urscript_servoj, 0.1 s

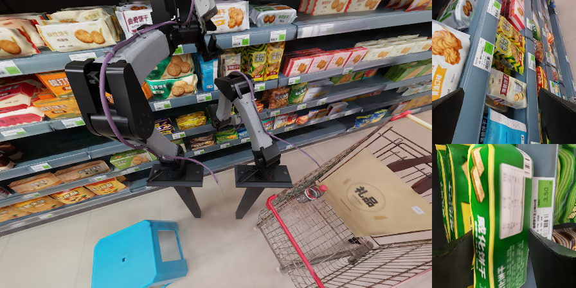R joints 31 142 60 35 47 102, 458 -21 -214, 77 -39 -50, -60 -20 -78, 58. L joints -6 71 70 -7 58 41, 342 11 271, 44 -90 -6, -75 -32 -58, 87. Camera -259 8 441, 61 2 -79, 1 -100 -1
servoj([0.5405, 2.4827, 1.0545, 0.6096, 0.8225, 1.7733]) # right
rq_move(84) # right
servoj([-0.1039, 1.2346, 1.2269, -0.1137, 1.0105, 0.7239]) # left
rq_move(0) # left

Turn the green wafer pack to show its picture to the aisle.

servoj([0.5347, 2.4490, 1.0123, 0.6193, 0.8238, 1.7734]) # right
rq_move(105) # right
